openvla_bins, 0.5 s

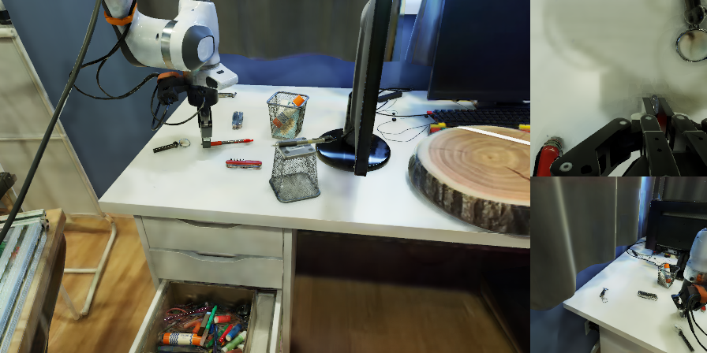R -156 -91 947, -3 83 56, -22 -55 80, 10. Camera 478, -2 -83 -56

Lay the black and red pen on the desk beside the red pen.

128 128 128 128 129 128 71
